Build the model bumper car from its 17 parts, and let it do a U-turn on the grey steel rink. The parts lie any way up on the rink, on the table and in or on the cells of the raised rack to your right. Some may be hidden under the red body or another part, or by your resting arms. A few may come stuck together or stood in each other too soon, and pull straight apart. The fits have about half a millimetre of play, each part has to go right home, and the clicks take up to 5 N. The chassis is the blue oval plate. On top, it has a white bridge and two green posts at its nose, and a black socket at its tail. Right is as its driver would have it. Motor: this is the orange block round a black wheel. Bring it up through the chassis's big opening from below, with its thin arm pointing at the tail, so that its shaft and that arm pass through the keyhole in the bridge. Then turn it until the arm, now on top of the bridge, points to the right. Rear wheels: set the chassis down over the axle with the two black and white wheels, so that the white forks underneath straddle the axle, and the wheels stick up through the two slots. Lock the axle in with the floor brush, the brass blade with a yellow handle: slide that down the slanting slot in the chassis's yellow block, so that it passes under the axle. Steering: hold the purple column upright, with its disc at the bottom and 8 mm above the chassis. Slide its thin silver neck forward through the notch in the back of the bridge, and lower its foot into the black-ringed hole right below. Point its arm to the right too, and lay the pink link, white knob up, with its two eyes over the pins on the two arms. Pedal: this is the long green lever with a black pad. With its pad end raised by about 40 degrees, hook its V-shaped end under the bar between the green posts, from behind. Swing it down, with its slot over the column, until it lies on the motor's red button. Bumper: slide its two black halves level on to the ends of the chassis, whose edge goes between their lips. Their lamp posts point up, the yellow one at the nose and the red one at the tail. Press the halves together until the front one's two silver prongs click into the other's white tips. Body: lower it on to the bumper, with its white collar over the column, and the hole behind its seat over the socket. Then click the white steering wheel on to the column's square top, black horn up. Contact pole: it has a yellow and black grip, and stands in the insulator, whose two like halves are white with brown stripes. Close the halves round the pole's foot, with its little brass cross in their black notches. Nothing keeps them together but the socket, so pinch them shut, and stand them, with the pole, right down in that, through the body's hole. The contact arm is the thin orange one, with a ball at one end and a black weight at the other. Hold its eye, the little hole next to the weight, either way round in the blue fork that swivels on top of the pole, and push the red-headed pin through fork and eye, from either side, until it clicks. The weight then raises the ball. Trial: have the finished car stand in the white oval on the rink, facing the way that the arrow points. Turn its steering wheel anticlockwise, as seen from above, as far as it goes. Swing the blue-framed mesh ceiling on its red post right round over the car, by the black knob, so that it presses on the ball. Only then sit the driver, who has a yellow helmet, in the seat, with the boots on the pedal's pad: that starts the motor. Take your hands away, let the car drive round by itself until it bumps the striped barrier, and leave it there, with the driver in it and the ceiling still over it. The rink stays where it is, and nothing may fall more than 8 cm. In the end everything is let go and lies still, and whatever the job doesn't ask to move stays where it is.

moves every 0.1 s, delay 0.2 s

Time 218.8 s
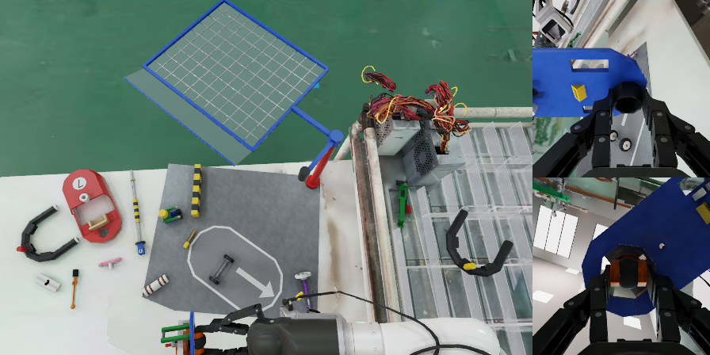C570 R478663232402521498508526404036e597623188 L473694211587532538494583445029e386613152

R500498500485500500490 L497502511509504502490
R500494495486500500490 L498497506509503502490
R500488491486499501490 L497492502509503503490
R500486488486499501490e501494504 L497489498509504502490
